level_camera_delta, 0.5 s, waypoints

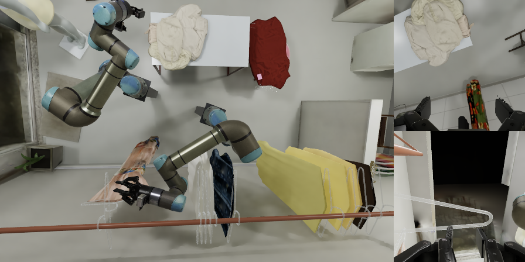R -281 938 -388, -95 26 19, 20 0 98, 35. L -213 1125 475, 20 86 47, -93 1 38, 88. Camera 1910, 9 99 -14, 100 -9 0

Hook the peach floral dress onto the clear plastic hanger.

done
